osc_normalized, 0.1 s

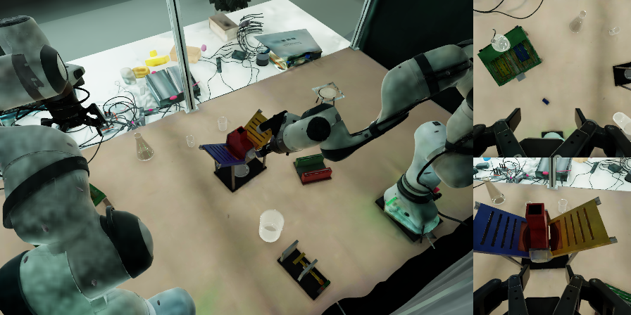R 379 -60 264, 59 8 -80, 13 -99 0, 61. L 514 494 498, -6 0 -100, -4 -100 0, 88. Camera -189 381 1154, 52 -29 -80, -49 -87 0

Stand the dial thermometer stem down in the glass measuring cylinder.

[0.000, 0.019, 0.002, 0.002, -0.003, 0.014, -0.40, 0.000, 0.000, 0.000, 0.000, 0.000, 0.000, -1.00]
